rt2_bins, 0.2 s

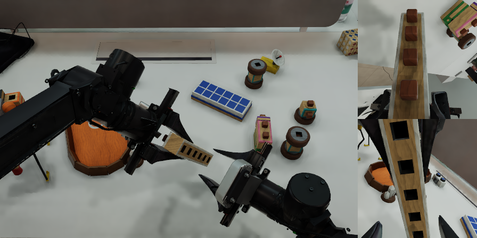R 309 -53 149, 63 77 -7, 69 -51 52, 53. L 332 3 175, -1 -71 -71, 71 -50 50, 31. Camera -1 3 698, 61 1 -79, 0 -100 -2

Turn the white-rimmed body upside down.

0 139 141 127 132 131 129 97 128 128 128 128 128 128 201
